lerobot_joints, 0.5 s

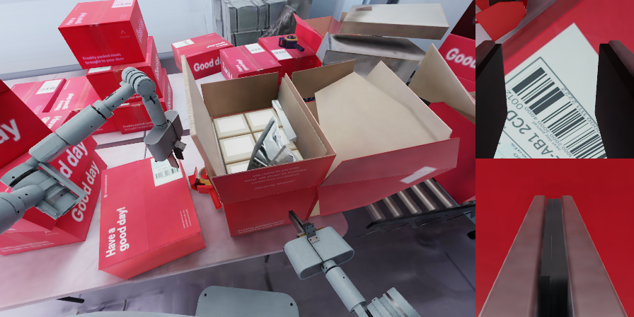R joints 100 -66 -126 -119 -11 37 31, 416 -127 226, 86 38 -34, 41 -91 1, 0. L joints -151 -71 137 -80 133 -104 -120, 582 293 269, 0 -1 -100, -98 18 -1, 33. Base. Head 6 50. Camera 125 5 861, 63 8 -77, 9 -100 -3
{"right_j1.pos": 100.2, "right_j2.pos": -65.5, "right_j3.pos": -125.5, "right_j4.pos": -118.6, "right_j5.pos": -10.9, "right_j6.pos": 36.8, "right_j7.pos": 31.1, "right_grip.pos": 0, "left_j1.pos": -150.7, "left_j2.pos": -71.1, "left_j3.pos": 136.8, "left_j4.pos": -80.3, "left_j5.pos": 133.4, "left_j6.pos": -104.1, "left_j7.pos": -120.1, "left_grip.pos": 37, "forward.pos": 0.0, "left.pos": 0.0, "turn_left.pos": 0.0, "pan.pos": 5.7, "tilt.pos": 50.4}

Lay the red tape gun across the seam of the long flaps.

{"right_j1.pos": 100.2, "right_j2.pos": -65.5, "right_j3.pos": -125.5, "right_j4.pos": -118.6, "right_j5.pos": -10.9, "right_j6.pos": 36.8, "right_j7.pos": 31.1, "right_grip.pos": 0, "left_j1.pos": -144.4, "left_j2.pos": -74.2, "left_j3.pos": 129.3, "left_j4.pos": -77.8, "left_j5.pos": 134.2, "left_j6.pos": -96.4, "left_j7.pos": -126.5, "left_grip.pos": 36, "forward.pos": 0.0, "left.pos": 0.0, "turn_left.pos": 0.0, "pan.pos": 5.7, "tilt.pos": 50.3}
